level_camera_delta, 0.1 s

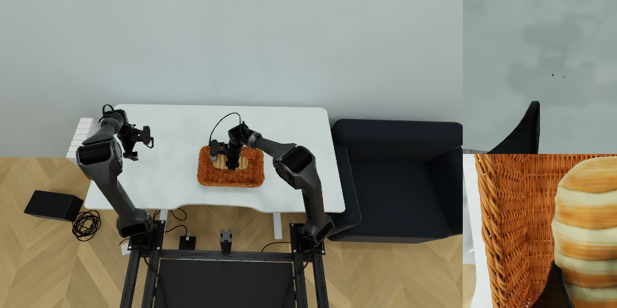R 13 951 454, -9 100 -2, 3 2 100, 54. L -400 928 499, 0 100 -2, 18 -2 -98, 87. Camera 1084, 1 89 46, 100 -2 0

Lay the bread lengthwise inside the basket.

R500507500500500500488 L500500500500500500501
